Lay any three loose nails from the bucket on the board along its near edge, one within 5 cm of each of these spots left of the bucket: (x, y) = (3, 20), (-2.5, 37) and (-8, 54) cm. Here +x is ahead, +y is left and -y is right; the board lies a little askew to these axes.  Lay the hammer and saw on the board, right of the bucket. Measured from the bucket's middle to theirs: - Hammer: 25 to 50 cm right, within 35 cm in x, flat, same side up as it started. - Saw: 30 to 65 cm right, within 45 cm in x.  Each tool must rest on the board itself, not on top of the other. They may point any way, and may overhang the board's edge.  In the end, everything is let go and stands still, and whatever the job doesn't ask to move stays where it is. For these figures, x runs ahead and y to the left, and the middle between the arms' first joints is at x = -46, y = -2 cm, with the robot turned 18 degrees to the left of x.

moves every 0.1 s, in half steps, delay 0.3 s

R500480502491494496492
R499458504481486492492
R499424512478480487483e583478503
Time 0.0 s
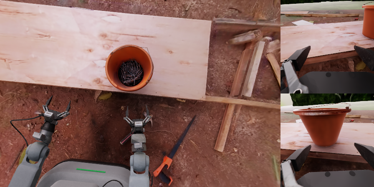C587 R496765248495527596600500505102e500708092 L392764257526528592596502473102e354707106

R497416514476478487487e593480515
R492414519477478485481
R491416523477478485488
R493430525480480488486
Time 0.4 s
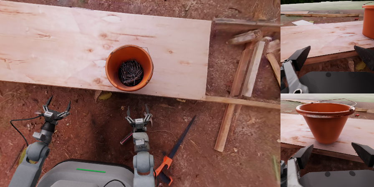C587 R496759248488543589599496515088e509706093 L392764257526528592596502473102e354707106

R496444528484484490492
R495466522487488493491e629450578
R498474520491490492495
R499484514490488490493
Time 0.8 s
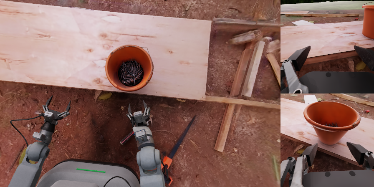C587 R495746251480561577595492531068e529702105 L392764257526528592596502473102e354707106

R494484517488488491495e617398602
R497484522486488491492e601392611
R501486525486488489494
R501488525488490489493
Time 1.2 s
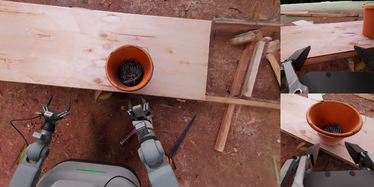C587 R494742254478567571592491537062e550690119 L392764257526528592596502473102e354707106

R503490525489490492500
R503492523491492492494
R503494523491492494500
R502496521489492494495e514434568
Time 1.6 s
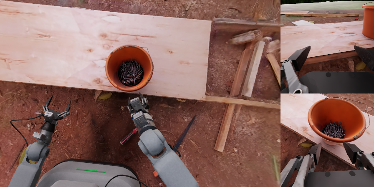C587 R493739259476575561588491546053e565670141 L392764257526528592596502473102e354707106

R505496524489494494500e508432567
R506494528491494492495
R506496528491492492500
R500498531489490494494
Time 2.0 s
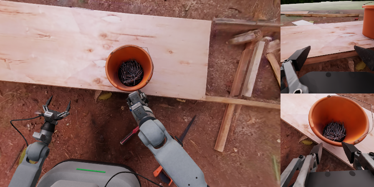C587 R492738262475580555586492551048e568660153 L392764257526528592596502473102e354707106

R501500535488490491495
R502498547484488488491
R503496556480486488493
R508498571477482485488e419378634
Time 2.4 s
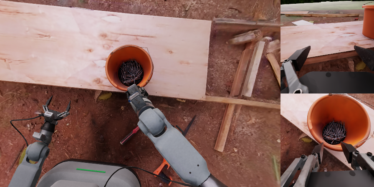C587 R491738268476586546581493558041e565644171 L392764257526528592596502473102e354707106

R512504578473480482491e391386639
R518518581475482481487
R518534577477486483491
R516534550484492488494
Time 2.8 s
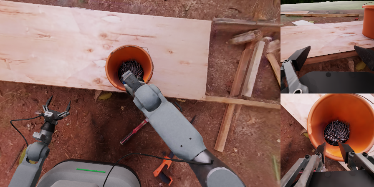C587 R487739278477594525571499570029e553628193 L392764257526528592596502473102e354707106

R516546532491498492500e434502552
R512564519493498496500e440512543
R510578512493494494500
R512552509495498495500
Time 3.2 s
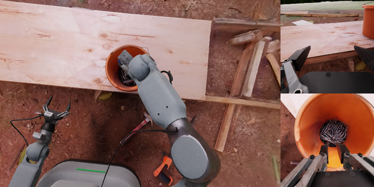C587 R488745289482598513566502575020e535623211 L392764257526528592596502473102e354707106

R510550502
R505552503e472518519
R505558495e470518518
R509546498
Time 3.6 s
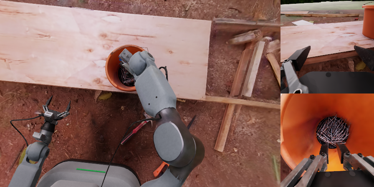C587 R489756291485598509564503577020e527627217 L392764257526528592596502473102e354707106

R510536500
R504530499
R502524498
R502520498e482502508
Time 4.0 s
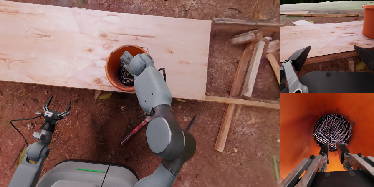C587 R489765291485598509564503577020e523631219 L392764257526528592596502473102e354707106

R502518500e480500510
R506516501
R506514501
R503518496
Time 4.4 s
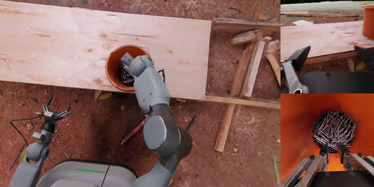C587 R489770290484598508564504577020e521634220 L392764257526528592596502473102e354707106

R502512498
R502506500
hold
hold
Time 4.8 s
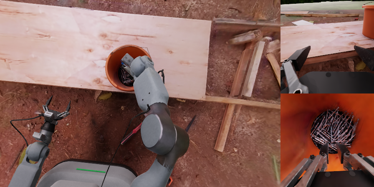C587 R490772290485598508564503577020e519635221 L392764257526528592596502473102e354707106

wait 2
R495514503 L507494506495498493500
R490528508 L516488510493498486500
R486546509 L528472520490496478488e488506516
R483558511 L533466525486494470488e487510522
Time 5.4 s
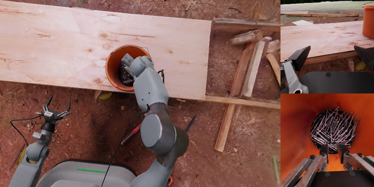C587 R490773290485598509564503577020e518636221 L392764257526529592596501473102e354707106

R490546508 L545460528484494468482
R497530504 L545458528484494468489
R501514506 L543456529485494466485e506518528
R498512502 L539456531485492466490e497518534
